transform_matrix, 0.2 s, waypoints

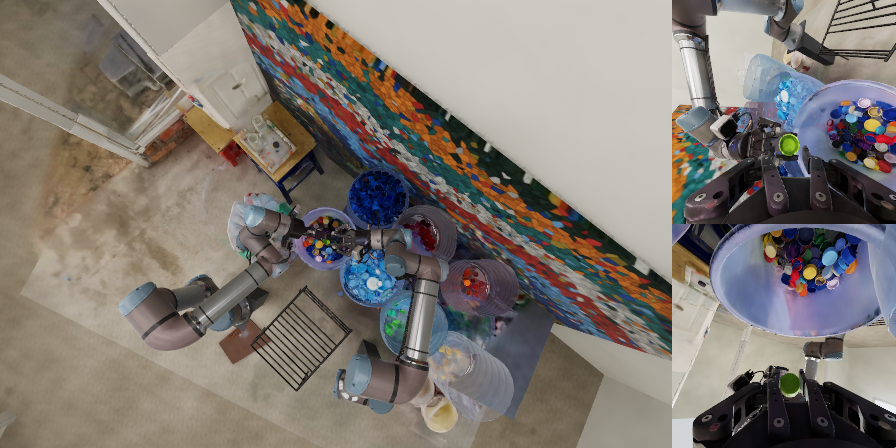R 504 103 353, -42 87 -27, -85 -48 -21, 31. L 510 123 366, 16 -81 -57, -12 56 -82, 45. Camera 476 56 1569, 8 4 -100, 43 -90 0
right matrix: 0.306 -0.854 -0.421 0.504 -0.140 -0.478 0.867 0.103 -0.941 -0.207 -0.266 0.353; gripper: 0.031
left matrix: -0.979 -0.119 0.164 0.510 -0.203 0.557 -0.805 0.123 0.005 -0.822 -0.570 0.366; gripper: 0.045

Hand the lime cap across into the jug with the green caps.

right matrix: 0.306 -0.855 -0.420 0.504 -0.142 -0.477 0.867 0.103 -0.941 -0.206 -0.267 0.353; gripper: 0.000
left matrix: -0.979 -0.119 0.165 0.508 -0.203 0.558 -0.805 0.133 0.004 -0.821 -0.570 0.373; gripper: 0.053
